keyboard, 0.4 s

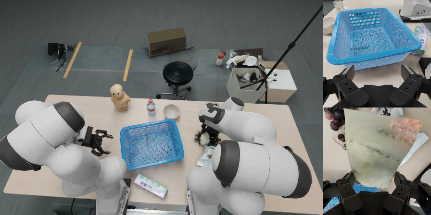R 247 1004 427, -29 94 -16, 34 -5 -94, 70. L -302 1008 393, 84 55 -1, -2 1 -100, 85. Camera 1143, -1 84 54, 100 1 0

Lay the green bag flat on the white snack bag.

R> d13 f53 s9 l1 x28 L> d16 f27 s1
